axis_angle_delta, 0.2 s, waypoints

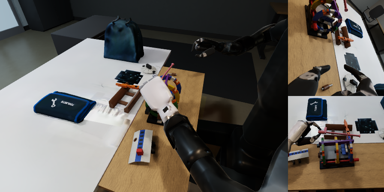R 364 -260 181, 58 67 -46, 71 -15 68, 26, tips 9 92 176, 9 138 189, -6 89 119, -24 94 123, -44 99 121. L 450 103 211, 32 -88 -36, 61 -10 79, 14, tips -13 105 175, -12 145 178, 3 103 116, 23 104 115, 41 111 118. Camera 312 608 570, 28 -72 -63, -93 -36 0

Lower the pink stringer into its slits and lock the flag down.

right position: 0.0 0.0 0.0; rotation: -0.60 0.79 -0.14 0.1; gripper: 3.0; thumb: 0.0 0.1 0.0; index: 0.0 -0.1 0.0; ring: 0.0 0.0 0.0
left position: 1.1 2.2 -0.8; rotation: -0.48 0.48 0.73 9.3; gripper: 0.0; thumb: 0.0 0.0 0.0
